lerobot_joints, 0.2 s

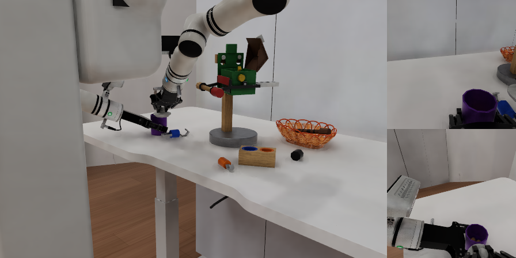R joints 55 115 -162 -78 -1 24 64, 302 182 95, 32 72 -61, 91 -41 0, 16. L joints 24 -120 97 60 49 39 -45, 335 238 23, 86 -31 -40, -33 -94 0, 51. Camera -362 -607 282, 69 68 -24, 70 -71 0
{"right_j1.pos": 55.2, "right_j2.pos": 115.4, "right_j3.pos": -162.0, "right_j4.pos": -77.9, "right_j5.pos": -0.7, "right_j6.pos": 23.7, "right_j7.pos": 63.9, "right_grip.pos": 26, "left_j1.pos": 24.3, "left_j2.pos": -120.0, "left_j3.pos": 96.9, "left_j4.pos": 60.4, "left_j5.pos": 48.8, "left_j6.pos": 39.0, "left_j7.pos": -45.2, "left_grip.pos": 80}

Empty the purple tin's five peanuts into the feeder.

{"right_j1.pos": 47.0, "right_j2.pos": 111.1, "right_j3.pos": -164.1, "right_j4.pos": -84.9, "right_j5.pos": -5.9, "right_j6.pos": 24.9, "right_j7.pos": 63.0, "right_grip.pos": 0, "left_j1.pos": 24.1, "left_j2.pos": -120.0, "left_j3.pos": 96.7, "left_j4.pos": 60.2, "left_j5.pos": 48.7, "left_j6.pos": 39.3, "left_j7.pos": -45.2, "left_grip.pos": 16}
